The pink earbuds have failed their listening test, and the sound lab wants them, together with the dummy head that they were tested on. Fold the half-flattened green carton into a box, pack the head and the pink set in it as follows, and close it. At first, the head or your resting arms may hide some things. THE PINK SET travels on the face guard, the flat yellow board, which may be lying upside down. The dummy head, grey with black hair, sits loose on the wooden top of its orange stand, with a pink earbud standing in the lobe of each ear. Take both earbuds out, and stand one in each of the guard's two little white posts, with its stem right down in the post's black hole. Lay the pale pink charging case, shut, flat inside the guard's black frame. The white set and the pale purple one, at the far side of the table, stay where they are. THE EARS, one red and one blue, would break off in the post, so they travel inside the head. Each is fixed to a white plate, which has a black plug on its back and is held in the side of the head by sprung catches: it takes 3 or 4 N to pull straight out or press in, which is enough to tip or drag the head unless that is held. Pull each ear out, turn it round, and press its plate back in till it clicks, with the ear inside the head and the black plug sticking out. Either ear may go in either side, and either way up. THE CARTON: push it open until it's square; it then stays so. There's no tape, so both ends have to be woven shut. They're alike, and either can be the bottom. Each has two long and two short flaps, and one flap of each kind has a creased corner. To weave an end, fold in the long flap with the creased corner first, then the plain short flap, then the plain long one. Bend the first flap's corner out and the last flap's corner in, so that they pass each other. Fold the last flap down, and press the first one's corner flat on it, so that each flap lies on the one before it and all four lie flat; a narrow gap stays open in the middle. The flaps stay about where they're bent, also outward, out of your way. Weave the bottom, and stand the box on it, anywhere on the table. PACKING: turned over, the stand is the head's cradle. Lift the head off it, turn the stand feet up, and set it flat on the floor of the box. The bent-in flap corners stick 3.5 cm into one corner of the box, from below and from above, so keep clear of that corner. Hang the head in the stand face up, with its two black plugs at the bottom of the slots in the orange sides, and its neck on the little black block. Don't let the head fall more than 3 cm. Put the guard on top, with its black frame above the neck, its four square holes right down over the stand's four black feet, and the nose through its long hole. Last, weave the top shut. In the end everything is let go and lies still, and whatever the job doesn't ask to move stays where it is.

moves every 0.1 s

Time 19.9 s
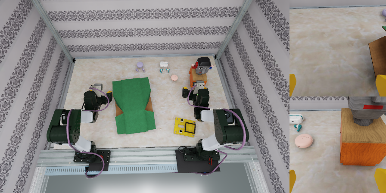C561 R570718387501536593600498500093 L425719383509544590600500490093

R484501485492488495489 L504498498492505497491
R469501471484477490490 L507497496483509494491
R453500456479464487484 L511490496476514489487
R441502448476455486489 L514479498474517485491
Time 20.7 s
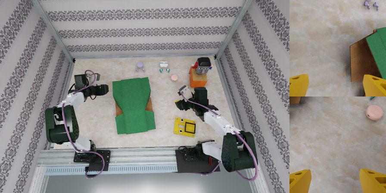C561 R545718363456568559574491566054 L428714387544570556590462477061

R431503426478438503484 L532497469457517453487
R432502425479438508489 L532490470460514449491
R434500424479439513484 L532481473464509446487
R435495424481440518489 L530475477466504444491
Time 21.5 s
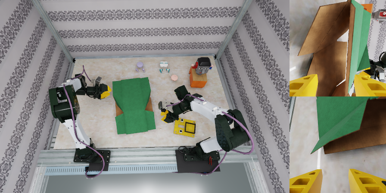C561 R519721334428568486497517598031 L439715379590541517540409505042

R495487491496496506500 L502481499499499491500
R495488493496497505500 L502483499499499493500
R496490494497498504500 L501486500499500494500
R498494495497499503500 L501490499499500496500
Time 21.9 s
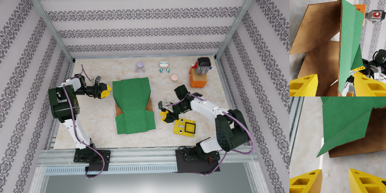C561 R518718332426565483494519598031 L440712379592535517535406505042

R499497497 L500494499
R500498498 L500499498
hold
hold
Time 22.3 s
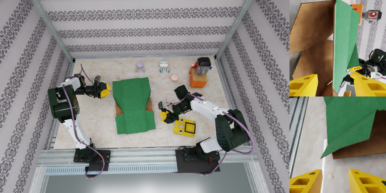C561 R518717331425563481493521597031 L440710379593534517533406506042

hold
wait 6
R496502500493508497500 L512507503501500501500
R492505499484516494500 L525513505502501501500
R490507499477524492500 L536518506
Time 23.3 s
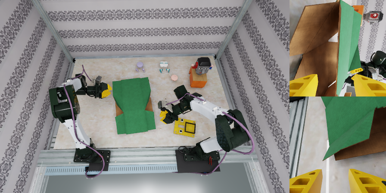C561 R516717330425563480501530595030 L443714379593534517533406507042

R489510499473528490500 L542516507503501501500
R490513499471530489500 L533508510505499502500
R491516498470532488500 L522500513507498502500
R492518498470531488500 L511494512507497502500
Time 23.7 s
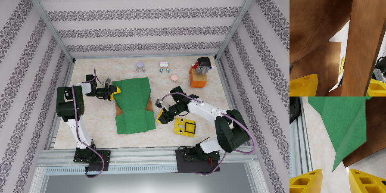C561 R512717329426564481526554580030 L454719380593533514532406508042

R492518498472530488500 L505493510506497502500
R491519500480523491500 L503494505505498503500
R490522500487516493500 L502494502504499503500
R488527500493510494500 L502495501504499503500
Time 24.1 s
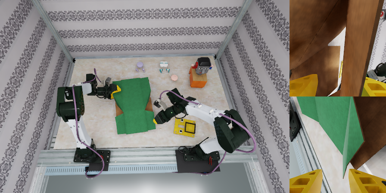C561 R508718328426565482543566562030 L454719381593533516532406507042

R485531500497507495500 L501494501504499503500
R484534499499505495500 L501495500504499502500
R483533500500505496500 L501497500
R489526504502505497500
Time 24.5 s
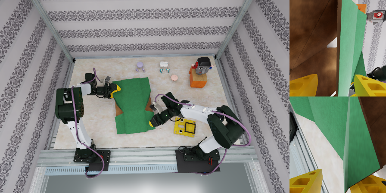C561 R502724326427566481546567558030 L454717382592534518534406504042

R495519506502505497500 L502502500
R500514506503504497500 L501502499
R501514504502503497500
R502514503502503497500
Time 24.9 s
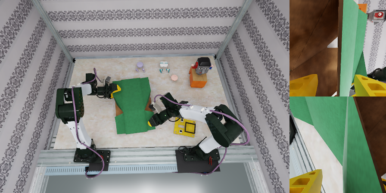C561 R501725327427566483546567558030 L454717382592535518534406504042

R502515502501503496500
R503513501501502497500
R502509500
R501504501
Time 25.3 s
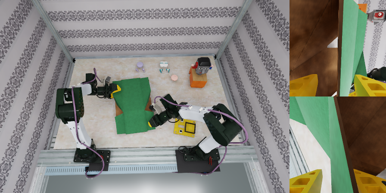C561 R501729327428568485549565558030 L454717382592535518534406504042

hold
hold
hold
hold
hold
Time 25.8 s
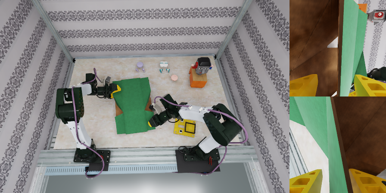C561 R501729327428568486549565558030 L454718382592535518534406504042

R500500499499500499470 L500500500500500500460
R500500499499500499470 L500500500500500500460
R500500499499500500489 L500500500500500500480
hold
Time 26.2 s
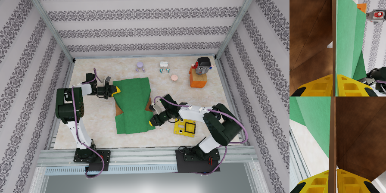C561 R501729327428568485549565558003 L454717382592534518534406503003

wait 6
R500499502506499502498 L500495500499501500498
R498498504513499504498 L500489501
R497496506519498506498 L501483501499503500498
R495495508524498508498 L501479501499503500498
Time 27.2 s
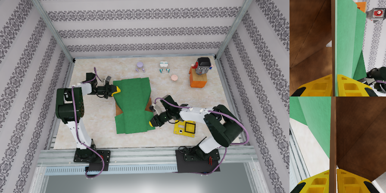C561 R501728327425565488546564561002 L455716382592534516535406502003

R494494510528498508498 L501477500499504500498
R493494512530497507498 L500477499499504500498
R493494514532497506499 L499477498500503500498
R493495515533497505499 L499478497499503500498
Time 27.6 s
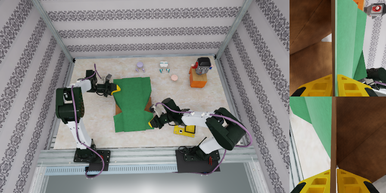C561 R499728327420560497540556572002 L455712381593535512535406501003

R493495516535497505499 L499479496499503499498
R493495518537498504499 L498480496499503499498
R493496519537498503499 L498483495499503499498
R493496520538499502499 L497485494
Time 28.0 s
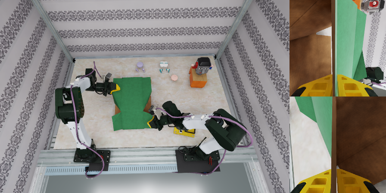C561 R497728328416554505533543584002 L456708379593534509535406500003

R493497521539499501499 L496487494499502500498
R492498522539499501499 L495490494499503500498
R493498523539500500499 L495493494499503501498
R494499522537500499499 L495497493498503501498
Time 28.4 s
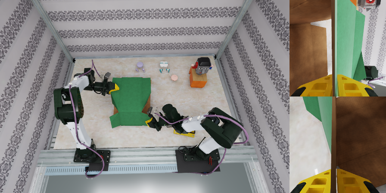C561 R494728330413548514527520594002 L455704378594534507534406498003

R497500519529502498499 L497500494498503501498
R500500517521503498499 L497502497
R502500515515505498499 L498504499
R503500513511505498499 L499504500
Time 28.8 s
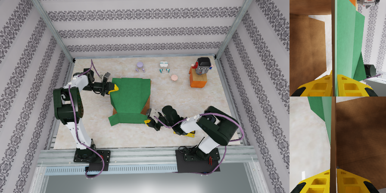C561 R493728332412545518524507597002 L454703376594534506534406497003

R504500513509506498499 L499504501
R504500513509506498499 L499504501
R504500511507505498499 L499505501
R504500509504504499499 L500505500
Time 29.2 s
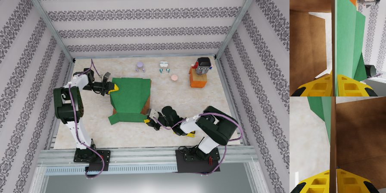C561 R493729333413544523526501597002 L454703377594534505534406497003

R504500506502503499499 L500504500
R503501504 L499504499
R503501503 L499504499
R503501502 L499504498
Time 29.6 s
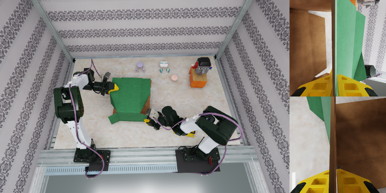C561 R493728334414544524526498596002 L454703377594533505534406497003

R502501502 L499504498
R502501501 L499504498
R502501501 L499504498
R502501501 L499504498
R502501501 L499503498
R502501501 L499503498
R502501501 L500503498
R502501501 L500503499
R502501501 L500503499
R502501501 L500502499
L500502499
L500502499
L500502499
L499502499
R501501500499501500514 L499502499
R501501500499501500511 L500502499
R500500499499500500508 L500502499
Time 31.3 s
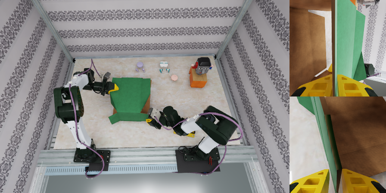C561 R497731337418548530533498594014 L454703377594533505533406497003

R489492492500494503500 L499502499
R485487491501492505500 L499502499
R485486492502493506500 L500502499
R486486494502494506513 L500502499
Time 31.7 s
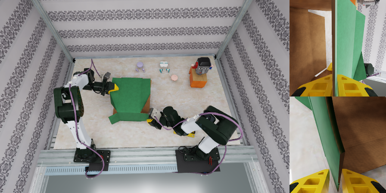C561 R497732336419550530534498594016 L454703377594533505533406497003

R487486494502494506513 L500502499
R489486497502495506507 L500502499
R492488499502496505500 L500502499
R495492500501498503500 L500502499
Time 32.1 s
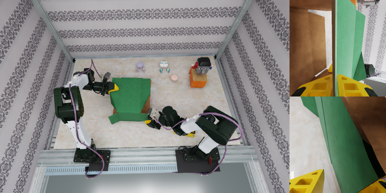C561 R495730335415546527530499595026 L454703377594533505533406497003

R497496500 L500502499
R514491495 L499502499
R529484490 L500502499
R545481486501500498500 L500502499
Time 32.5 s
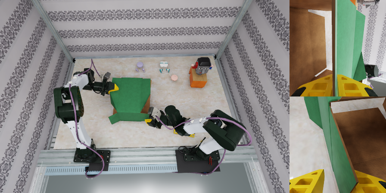C561 R496720335412538528529496596026 L454703377594533505533406497003

R556492482499500494500 L500502499
R560495481507495488490 L500502499
R561493478514489483490 L500502499
R537496477524476482488 L500502499
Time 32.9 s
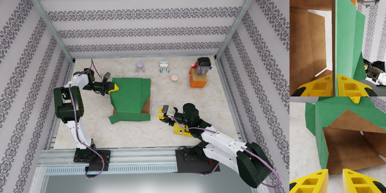C561 R513704335411530535529476593015 L454703377594533505533406497003

R510501476529464482493 L500502499
R473510478530453487487 L500502499
R453514480531447493491 L500502499
R463514485523460497500 L500502499
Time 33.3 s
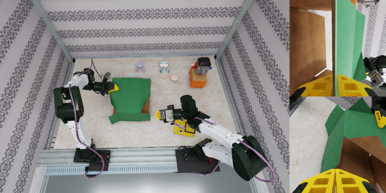C561 R507706332406535505486451586000 L454703377594533505533406497003

R480504489517475501500 L500502499
R496496492512489503500 L500502499
R499499495506494502500 L500502499
R500502496502497500500 L500502499
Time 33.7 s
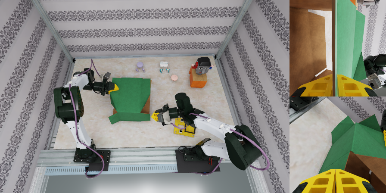C561 R503705330405532496476440576000 L454703377594533505533406497003

R501504496 L500502499
R501505497 L500502499
R501505497 L500502499
R502505498 L500502499
